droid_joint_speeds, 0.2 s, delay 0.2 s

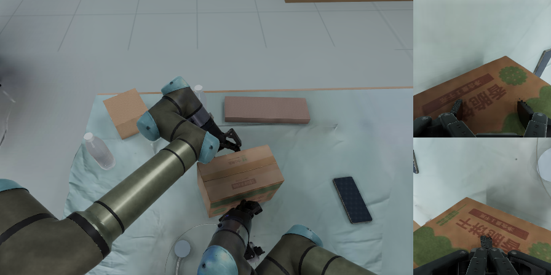R joints 131 -72 118 -158 -132 9, 456 -108 151, 65 -31 -70, -20 81 -55, 0. L joints 53 -39 56 -104 -137 142, 597 -80 146, -46 -57 -69, 20 -82 54, 74. Camera 221 10 887, 54 -1 -84, -3 -100 0

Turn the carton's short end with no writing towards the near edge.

[0.01, 0.19, 0.00, -0.09, 0.00, 0.14, 1.00, -0.01, 0.14, -0.03, 0.00, 0.01, 0.13, 0.15]
